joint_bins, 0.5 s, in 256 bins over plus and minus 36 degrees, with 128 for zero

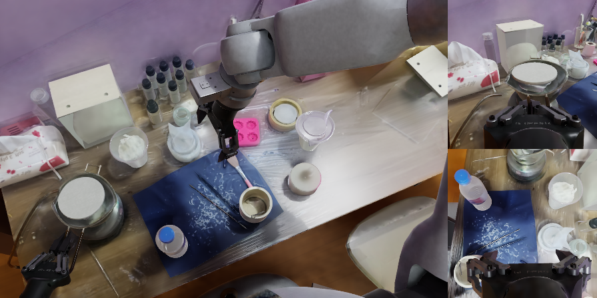R joints -121 -66 66 103 75 -22 -36, 429 -69 195, -2 30 -96, 100 6 0, 102. L joints 129 -43 -61 -127 -42 16 16, 367 289 143, 76 -40 -52, -47 -88 0, 7. Camera 106 29 999, 34 -14 -93, -39 -92 0

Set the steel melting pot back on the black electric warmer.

128 128 128 128 128 128 128 255 128 128 128 128 128 128 128 50
